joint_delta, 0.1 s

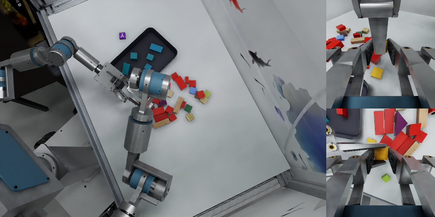R joints 156 -104 -113 -56 18 121 22, 454 -78 100, -1 0 -100, 17 -99 0, 28. L joints -101 -93 128 -100 -43 63 42, 451 -72 99, 15 -86 -50, -99 -17 0, 27. Camera 379 -265 1096, 11 12 -99, 70 -71 0

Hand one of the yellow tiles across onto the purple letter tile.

R500500500500500500500515 L500500500500499500500473
